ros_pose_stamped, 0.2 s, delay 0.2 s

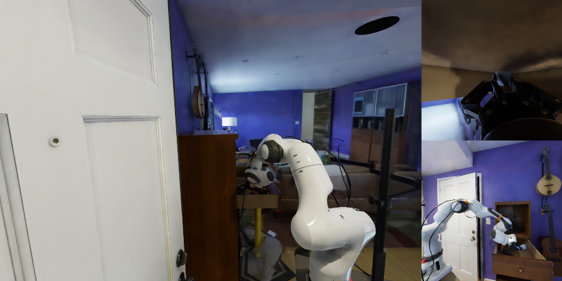R 633 474 -462, 47 70 -55, -83 56 0, 34. Camera -611 124 108, 89 43 -14, 43 -90 -4
pose: {position: {x: 0.6327, y: 0.4735, z: -0.4623}, orientation: {x: -0.412, y: 0.777, z: 0.225, w: 0.419}}
gripper: {position: 0.0342}

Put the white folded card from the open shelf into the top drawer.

pose: {position: {x: 0.6344, y: 0.4749, z: -0.4640}, orientation: {x: -0.412, y: 0.777, z: 0.227, w: 0.418}}
gripper: {position: 0.0000}
